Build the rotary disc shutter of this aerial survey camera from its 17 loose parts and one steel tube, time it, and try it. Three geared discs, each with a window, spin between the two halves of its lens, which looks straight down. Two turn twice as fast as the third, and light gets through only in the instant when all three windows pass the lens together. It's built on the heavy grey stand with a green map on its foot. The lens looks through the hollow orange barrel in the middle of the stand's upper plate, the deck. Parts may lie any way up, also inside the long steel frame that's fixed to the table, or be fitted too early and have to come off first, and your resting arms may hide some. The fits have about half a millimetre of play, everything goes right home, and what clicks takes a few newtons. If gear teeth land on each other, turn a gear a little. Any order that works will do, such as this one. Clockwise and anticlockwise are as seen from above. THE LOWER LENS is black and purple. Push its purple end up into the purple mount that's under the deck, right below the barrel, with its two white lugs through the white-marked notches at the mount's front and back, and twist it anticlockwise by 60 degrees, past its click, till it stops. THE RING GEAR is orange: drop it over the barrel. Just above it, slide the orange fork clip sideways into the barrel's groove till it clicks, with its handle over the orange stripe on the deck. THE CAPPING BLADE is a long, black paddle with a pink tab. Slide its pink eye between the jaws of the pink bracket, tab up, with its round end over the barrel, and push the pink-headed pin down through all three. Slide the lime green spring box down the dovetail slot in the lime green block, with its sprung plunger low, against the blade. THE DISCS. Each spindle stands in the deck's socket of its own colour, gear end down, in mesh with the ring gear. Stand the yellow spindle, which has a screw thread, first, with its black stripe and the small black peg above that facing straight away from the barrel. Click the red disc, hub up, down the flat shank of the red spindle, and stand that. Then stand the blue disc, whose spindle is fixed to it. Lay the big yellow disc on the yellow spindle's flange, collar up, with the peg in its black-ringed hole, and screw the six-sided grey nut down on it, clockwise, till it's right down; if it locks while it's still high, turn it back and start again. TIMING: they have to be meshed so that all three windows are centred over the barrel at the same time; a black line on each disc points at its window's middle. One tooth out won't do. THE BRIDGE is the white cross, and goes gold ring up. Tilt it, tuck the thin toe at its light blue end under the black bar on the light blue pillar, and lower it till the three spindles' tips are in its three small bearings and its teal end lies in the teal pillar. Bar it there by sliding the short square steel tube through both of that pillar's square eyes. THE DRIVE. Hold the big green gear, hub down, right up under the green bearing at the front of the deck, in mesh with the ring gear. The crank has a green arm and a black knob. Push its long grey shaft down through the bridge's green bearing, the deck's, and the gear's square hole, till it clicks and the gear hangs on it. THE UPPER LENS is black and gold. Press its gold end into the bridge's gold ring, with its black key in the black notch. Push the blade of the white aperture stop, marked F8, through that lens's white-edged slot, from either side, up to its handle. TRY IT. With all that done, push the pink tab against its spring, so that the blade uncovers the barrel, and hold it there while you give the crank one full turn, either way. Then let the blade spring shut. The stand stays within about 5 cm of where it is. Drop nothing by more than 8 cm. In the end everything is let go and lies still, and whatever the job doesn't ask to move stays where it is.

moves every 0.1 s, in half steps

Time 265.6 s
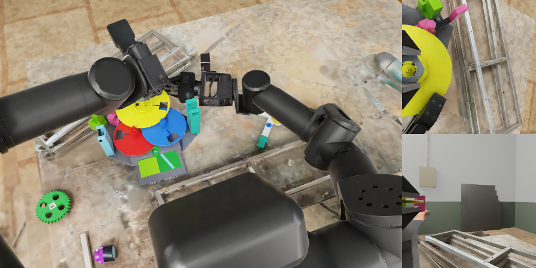C559 R460669392400503506503600501010e572650333 L457655375473586542584499555035e415592290

R500500500500500500495
R500500500500500500495
R500500500500500500495
hold
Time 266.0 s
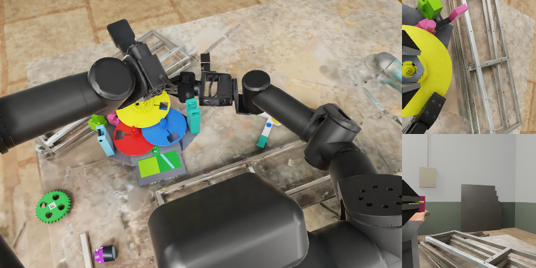C559 R460669392400502506503600501003e572650333 L457655375473586542584499555035e415592290

hold
hold
R500502500500500500508
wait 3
L503504499
L504508497501498498490
L504512497
L501514498
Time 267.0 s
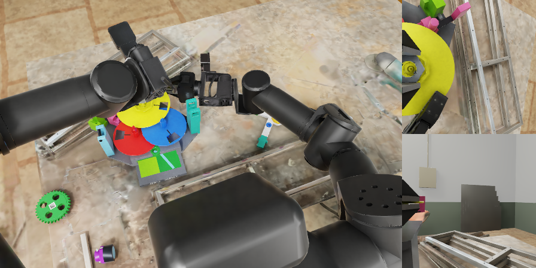C559 R460669392400502506502600501003e572650333 L457656375473586543583498555035e415592290

L499514502
L499514502
L497514501
L497512501
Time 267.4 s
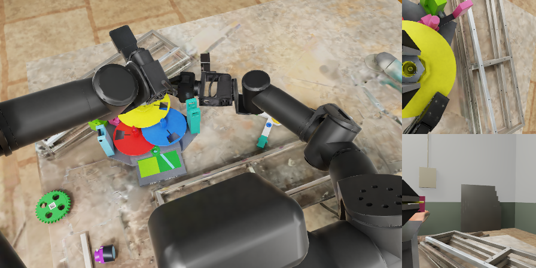C559 R460669392400502506502600501003e572650333 L457658375473586543583498555035e415594290

L497514501
L499514502
L500514500
L500516500
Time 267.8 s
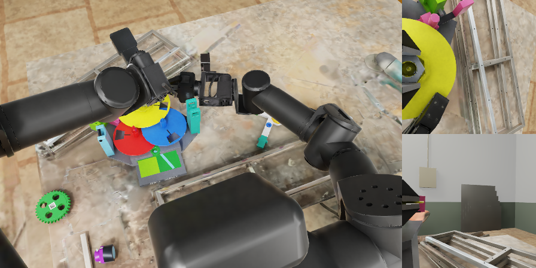C559 R460669392400502506502600501003e572650333 L457661375473586543583498556035e415594291

L499514497
L500506500
hold
hold
L500502500497518501490
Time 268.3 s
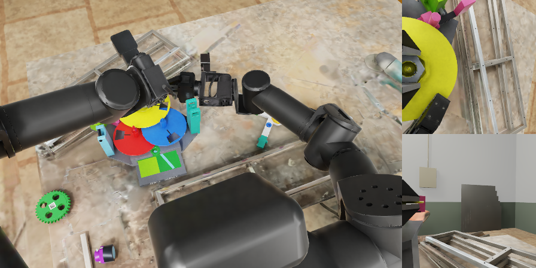C559 R460669392400502506502600501003e572650333 L458662375474586543585499553035e415595290

L500502500497534501490
L498500499500538500490
L498500499500540500490
L496500498500540500490
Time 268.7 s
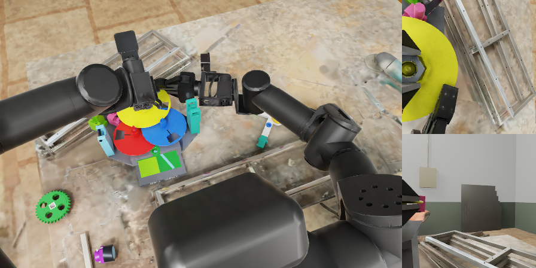C559 R460669392400502506502600501003e572650333 L458662375488586549596499527035e411593287

L496500498500538500490
L498500499500538500490
L498500499500540500490
L498500499500538500490
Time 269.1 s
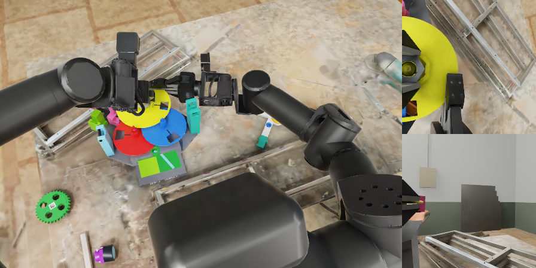C559 R460669392400502506502600501003e572650333 L458662375503586551600499497035e409591285

L496500498499538502490
L496500498497538501490
L498500499498538499490
L497500501500538500490
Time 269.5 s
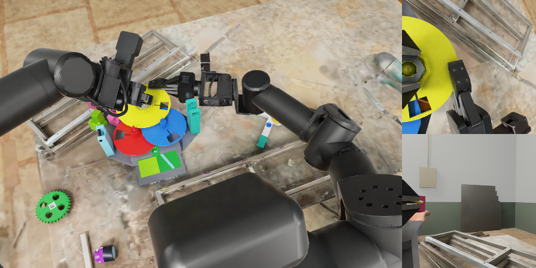C559 R459669392400502506502600501003e572650333 L458662375517586547595499468035e409590284

L496500500500538500490
L496500498499538502490
L498500499499538502490
L498500499500538500490
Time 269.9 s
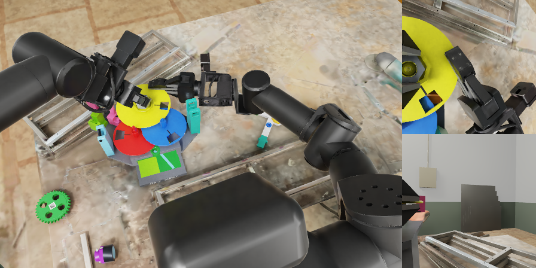C559 R459669392400502506502600501003e572650333 L458662375530586540581499441035e409589284

L498502499500538500490
L498502499500538500490
L498502499499538502490
L498502499499538502490
